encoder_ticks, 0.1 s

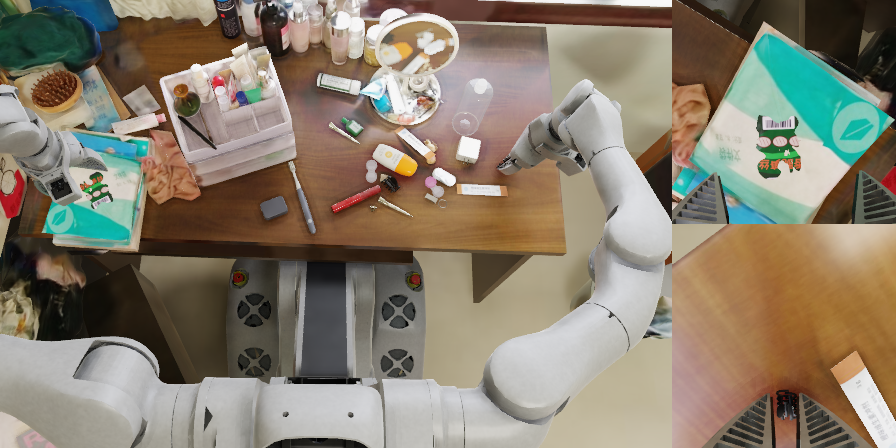R joints -15 -55 -91 -60 -153 30 -56, 576 -404 22, 12 17 -98, -84 55 -1, 17. L joints -50 74 157 -89 28 -42 -46, 468 498 158, 15 9 -98, -50 87 0, 101. Camera -13 -10 1306, 32 -1 -95, 1 -100 1
1874,1422,1016,1363,308,2386,1411,17,1481,2892,3831,1036,2362,1568,1525,101

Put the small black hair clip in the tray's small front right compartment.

1873,1430,1014,1375,310,2384,1404,12,1481,2892,3831,1036,2362,1568,1525,102
